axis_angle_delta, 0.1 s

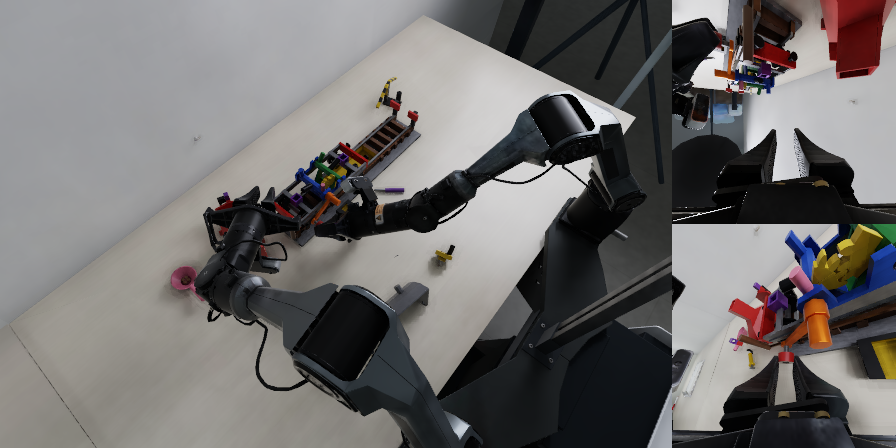R 410 94 52, 73 46 -51, -2 -73 -68, 19. L 488 166 181, 51 -81 -30, 84 54 -4, 23. Camera 103 413 797, 34 -40 -85, -76 -65 0

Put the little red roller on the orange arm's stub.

right position: 0.7 0.1 -0.2; rotation: -0.91 0.31 0.29 0.5; gripper: 0.0
left position: 0.0 0.0 0.0; rotation: 0.55 -0.77 -0.32 0.1; gripper: 2.3
